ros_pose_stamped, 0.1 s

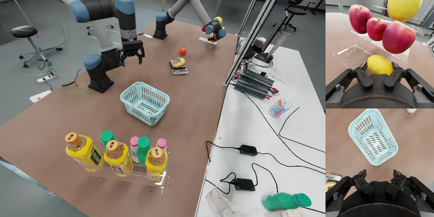R 330 -535 309, -1 0 -100, -66 -75 1, 85. L 618 703 57, -31 77 -57, 86 48 18, 78. Camera 755 -1085 759, -23 59 -78, 90 43 7
right_pose: {position: {x: 0.3303, y: -0.5349, z: 0.3090}, orientation: {x: 0.935, y: -0.354, z: -0.005, w: 0.002}}
right_gripper: {position: 0.0849}
left_pose: {position: {x: 0.6181, y: 0.7030, z: 0.0571}, orientation: {x: -0.414, y: -0.782, z: -0.301, w: 0.356}}
left_gripper: {position: 0.0775}

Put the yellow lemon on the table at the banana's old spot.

left_pose: {position: {x: 0.6182, y: 0.7050, z: 0.0590}, orientation: {x: -0.414, y: -0.782, z: -0.301, w: 0.355}}
left_gripper: {position: 0.0367}
